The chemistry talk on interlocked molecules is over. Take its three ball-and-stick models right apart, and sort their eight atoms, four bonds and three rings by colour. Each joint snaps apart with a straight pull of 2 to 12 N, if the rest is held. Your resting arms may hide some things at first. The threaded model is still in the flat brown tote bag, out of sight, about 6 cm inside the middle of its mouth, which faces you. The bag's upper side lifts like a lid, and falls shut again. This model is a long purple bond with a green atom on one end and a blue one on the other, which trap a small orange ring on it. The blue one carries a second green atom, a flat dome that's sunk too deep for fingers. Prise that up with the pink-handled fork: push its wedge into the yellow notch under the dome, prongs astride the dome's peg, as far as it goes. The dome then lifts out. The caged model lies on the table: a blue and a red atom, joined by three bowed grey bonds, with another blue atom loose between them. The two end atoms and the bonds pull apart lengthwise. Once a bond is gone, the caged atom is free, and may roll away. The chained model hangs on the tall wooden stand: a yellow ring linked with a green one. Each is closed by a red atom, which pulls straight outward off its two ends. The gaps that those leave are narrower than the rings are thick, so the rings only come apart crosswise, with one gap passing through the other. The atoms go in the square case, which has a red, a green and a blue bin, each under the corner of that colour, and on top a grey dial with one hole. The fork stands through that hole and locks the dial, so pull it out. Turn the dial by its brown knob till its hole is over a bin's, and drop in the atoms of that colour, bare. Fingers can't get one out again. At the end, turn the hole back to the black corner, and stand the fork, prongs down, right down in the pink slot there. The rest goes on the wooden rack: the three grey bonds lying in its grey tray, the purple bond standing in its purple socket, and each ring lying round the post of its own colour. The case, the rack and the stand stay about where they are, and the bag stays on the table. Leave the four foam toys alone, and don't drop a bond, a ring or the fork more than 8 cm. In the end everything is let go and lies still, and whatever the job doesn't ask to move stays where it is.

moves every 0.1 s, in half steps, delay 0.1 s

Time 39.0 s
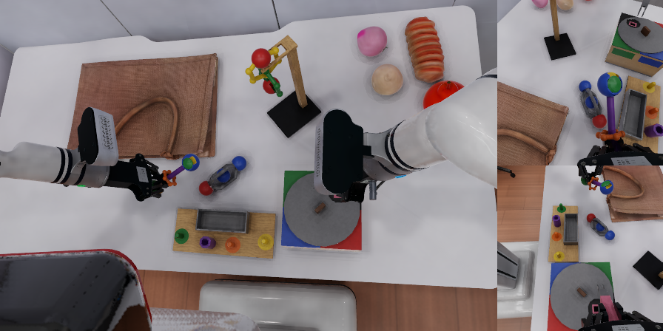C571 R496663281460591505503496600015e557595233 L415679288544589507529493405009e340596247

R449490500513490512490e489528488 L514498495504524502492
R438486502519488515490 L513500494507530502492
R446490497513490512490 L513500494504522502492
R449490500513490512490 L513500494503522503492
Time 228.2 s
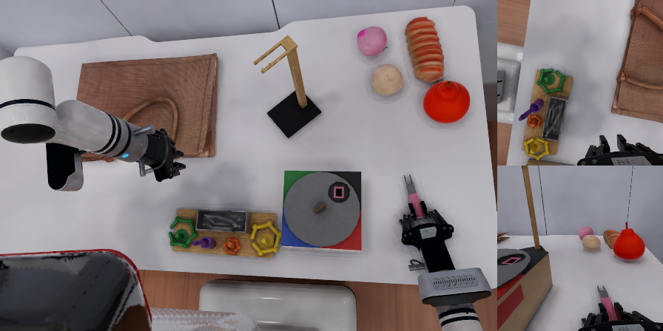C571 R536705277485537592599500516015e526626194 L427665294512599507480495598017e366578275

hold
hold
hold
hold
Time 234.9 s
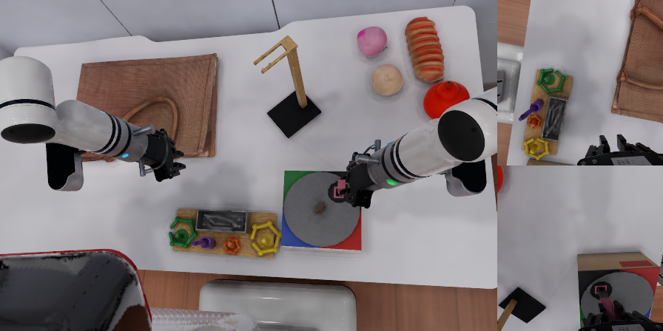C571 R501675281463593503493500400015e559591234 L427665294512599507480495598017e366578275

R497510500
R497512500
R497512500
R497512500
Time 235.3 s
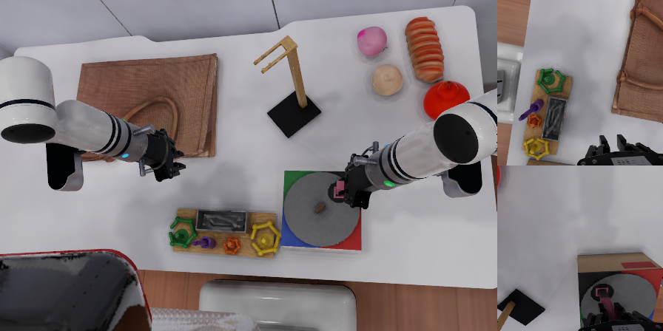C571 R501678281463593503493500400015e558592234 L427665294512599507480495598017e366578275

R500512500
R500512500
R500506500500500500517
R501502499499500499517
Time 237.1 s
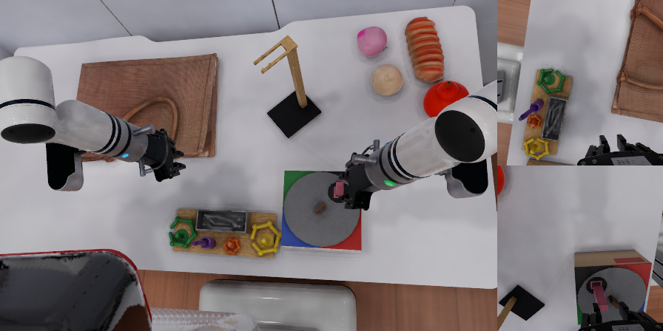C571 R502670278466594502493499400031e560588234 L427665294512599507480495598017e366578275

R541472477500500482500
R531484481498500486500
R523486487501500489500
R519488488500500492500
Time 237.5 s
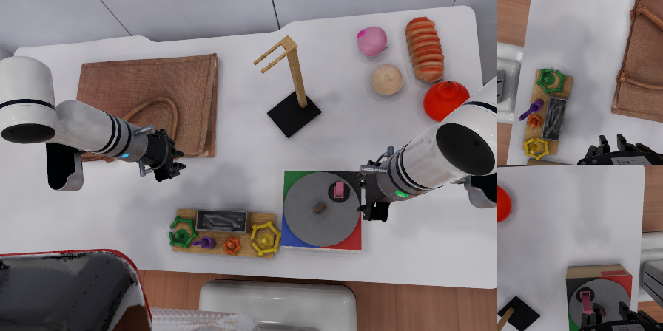C571 R508665274476597501493499400031e562581233 L427665294512599507480495598017e366578275

R516490491502500493500
R515492492500500494500
R515494492499500493500
R513494491499500493500
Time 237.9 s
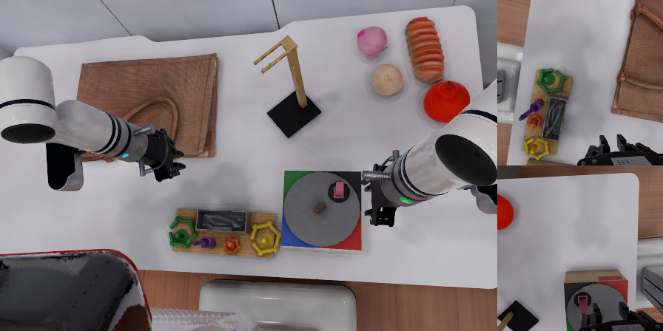C571 R511663271481598501493500400031e563578232 L427665294512599507480495598017e366578275

R512494492
R512494495
R507496496
R503498497
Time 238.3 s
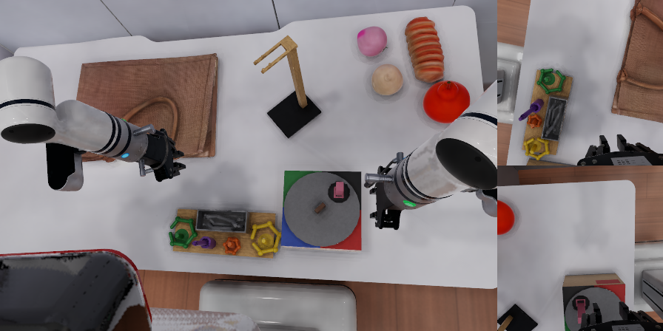C571 R513662270483599501494500400031e564576232 L427665294512599507480495598017e366578275

hold
hold
hold
hold
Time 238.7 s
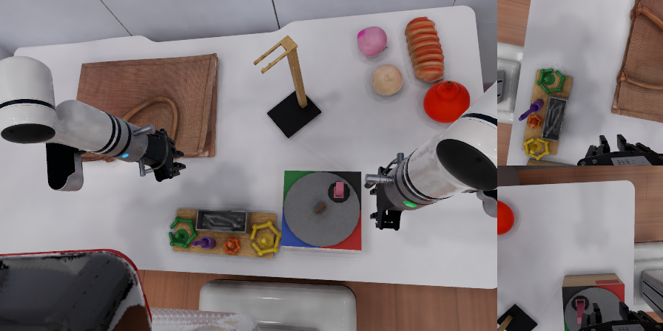C571 R513661270483599501494500400031e564576232 L427665294512599507480495598017e366578275

hold
hold
hold
hold
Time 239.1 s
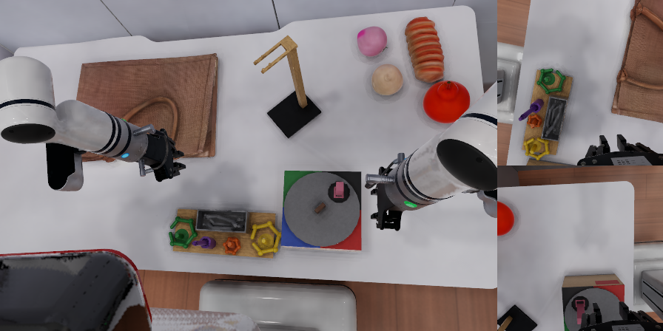C571 R513661270484599501493500400031e564576232 L427665294512599507480495598017e366578275

hold
hold
hold
hold
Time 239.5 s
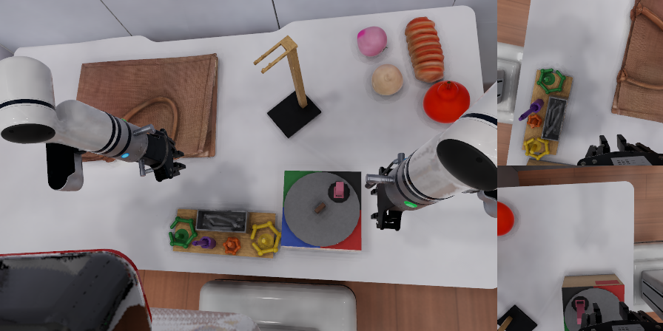C571 R513661270484599501493500400031e564576232 L427665294512599507480495598017e366578275

done
